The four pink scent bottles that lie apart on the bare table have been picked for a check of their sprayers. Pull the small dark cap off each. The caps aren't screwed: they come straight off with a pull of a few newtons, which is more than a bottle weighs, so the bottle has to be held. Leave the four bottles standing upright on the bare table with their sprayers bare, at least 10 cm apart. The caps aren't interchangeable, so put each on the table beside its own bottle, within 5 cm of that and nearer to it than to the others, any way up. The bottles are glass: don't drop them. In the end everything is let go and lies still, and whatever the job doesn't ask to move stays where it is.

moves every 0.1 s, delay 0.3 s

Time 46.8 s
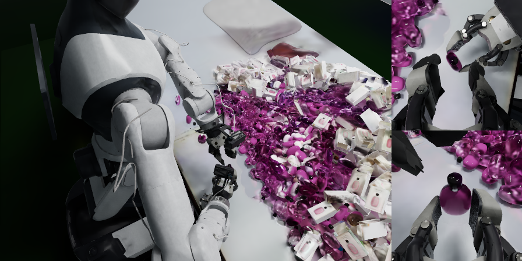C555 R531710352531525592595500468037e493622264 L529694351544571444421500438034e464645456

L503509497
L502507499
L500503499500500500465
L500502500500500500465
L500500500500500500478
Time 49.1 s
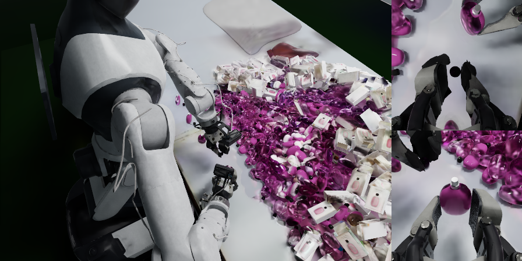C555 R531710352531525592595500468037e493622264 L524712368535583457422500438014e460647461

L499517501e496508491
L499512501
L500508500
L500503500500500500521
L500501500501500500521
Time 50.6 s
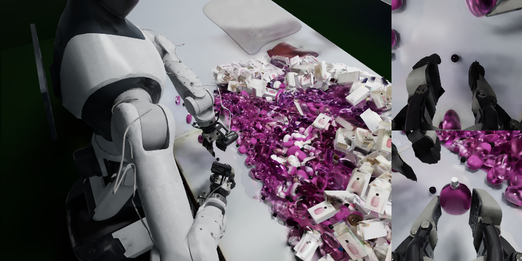C555 R527711357531526591595499468037e490625264 L521707373536582455422500438034e456648466

R492506512e485515502 L496490505496500497500
R497505505 L499497503
R499504501
hold
hold
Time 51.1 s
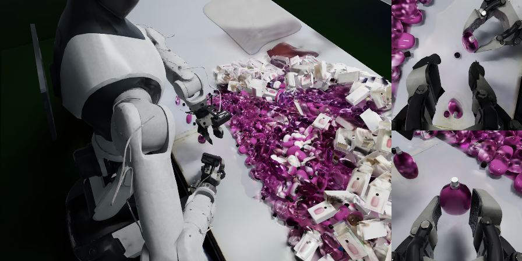C555 R520714366531525592595500468037e485633265 L518696377543571445421500438034e446648477

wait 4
R500504500 L500496501
R500508500 L499493502
R500510500 L498491508
R500510500 L496490513
R501508500 L496492517
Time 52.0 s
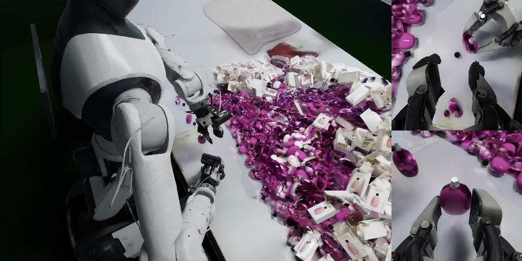C555 R520717366531525592595500468037e484635265 L518694378543571445421500438034e445647479

R501506500 L495494517
R501503500 L495497519
R500502500 L494497518
R500500499500500500527 L494498518
R500500499500500500527 L494498518e483498510
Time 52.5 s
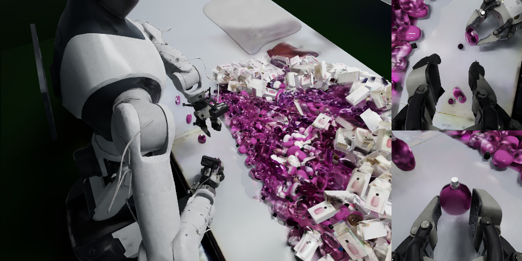C555 R520720366531525592595500468037e482638267 L516692385543571445421500438034e441645484

R500499498500500500524 L495499518e483498510
R499499498500500500507 L494500518
R498489491498500500500 L495500513
R497479484497499501500 L497501509
R505463475494497502500 L498500503
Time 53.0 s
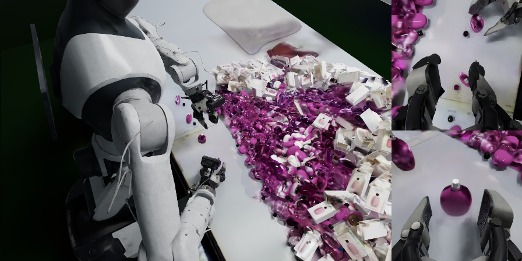C555 R520720366531525592595500468063e485633266 L513691394543571445421500438034e435643489

R513450470492497502500e560412501
R528447476490494502500e582399530
R537453481487493504500
R527470495488492504500
R516483496489494503500
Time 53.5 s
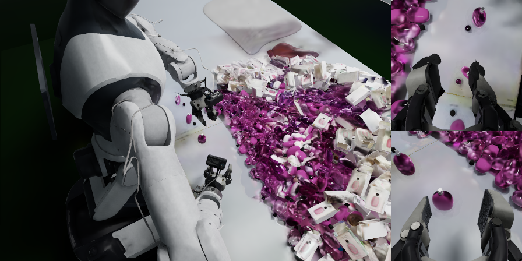C555 R528700353530534589595500468063e500609267 L512691397544571445421500438034e432642491

R508493498494497501500e510478519
R503497500e506491510
hold
hold
hold
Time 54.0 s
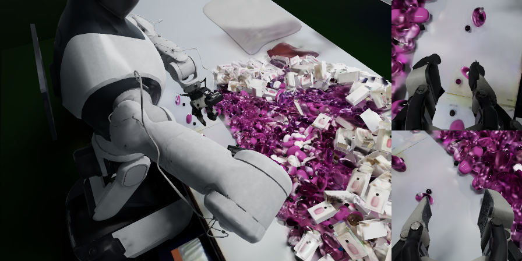C555 R537691351521547586597500476063e517583281 L512691396543571445421500438034e432642491

hold
hold
hold
hold
hold
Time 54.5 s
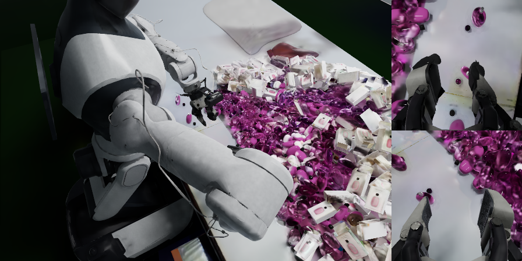C555 R536692351521548585597500477063e518583282 L512691397543571445421500438034e432642491

hold
hold
hold
hold
hold
